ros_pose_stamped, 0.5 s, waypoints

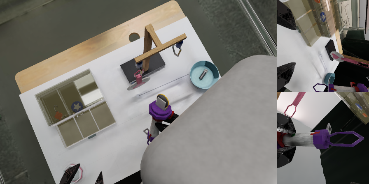R 175 -13 254, 64 66 39, -72 35 59, 30. L 135 256 149, 57 -66 -49, -67 -72 18, 78. Camera 157 65 1023, 16 -8 -98, -44 -90 0
right_pose: {position: {x: 0.1751, y: -0.0133, z: 0.2539}, orientation: {x: -0.029, y: 0.553, z: 0.568, w: 0.609}}
right_gripper: {position: 0.0298}
left_pose: {position: {x: 0.1351, y: 0.2560, z: 0.1486}, orientation: {x: 0.818, y: -0.277, z: 0.436, w: 0.255}}
left_gripper: {position: 0.0781}

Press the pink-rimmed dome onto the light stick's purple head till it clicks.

right_pose: {position: {x: 0.1750, y: -0.0132, z: 0.2540}, orientation: {x: -0.029, y: 0.554, z: 0.568, w: 0.609}}
right_gripper: {position: 0.0000}
left_pose: {position: {x: 0.1007, y: 0.3777, z: 0.0716}, orientation: {x: 0.874, y: -0.235, z: 0.411, w: 0.110}}
left_gripper: {position: 0.0780}
